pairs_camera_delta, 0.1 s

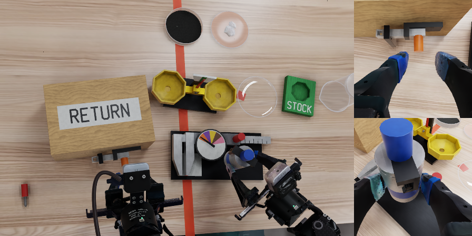R 119 81 823, -66 -64 39, 75 -60 28, 40. L -90 108 787, -23 -53 81, 97 -10 22, 33. Camera 873, 20 -20 -96

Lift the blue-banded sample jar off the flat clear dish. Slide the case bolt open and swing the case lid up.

R: position x=+0 y=+0 z=+0 rotation rx=-0.1 ry=+0.1 rz=+0.0 grip=-40 | L: position x=+0 y=+4 z=+3 rotation rx=-0.4 ry=+0.1 rz=-0.5 grip=-2
